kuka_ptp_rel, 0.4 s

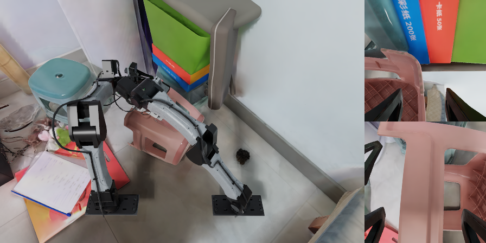R joints 55 137 154 -90 31 83, 355 91 345, 57 -10 -82, -47 -85 -22, 89. L joints 3 121 94 -15 75 -45, 497 124 337, 24 -96 -17, -2 -18 98, 50. Camera -146 -14 1014, 53 -1 -85, 0 -100 2

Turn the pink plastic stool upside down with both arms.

R: PTP_REL {A1 -1.03, A2 -1.66, A3 -8.45, A4 6.75, A5 -0.34, A6 -0.99}
R: GRIP(84.2)
L: PTP_REL {A1 -3.49, A2 0.81, A3 -1.43, A4 8.31, A5 -2.43, A6 -6.88}
L: GRIP(46.3)
